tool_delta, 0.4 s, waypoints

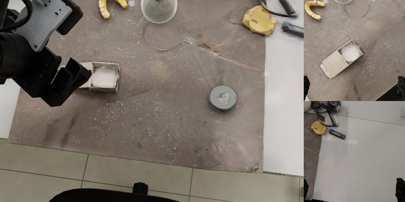R 354 408 282, -2 88 48, 100 1 1, 94. L -144 541 271, 42 82 38, 74 -6 -67, 94. Camera 715, -2 94 35, 100 2 0

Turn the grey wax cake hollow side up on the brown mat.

L535602620463514549500
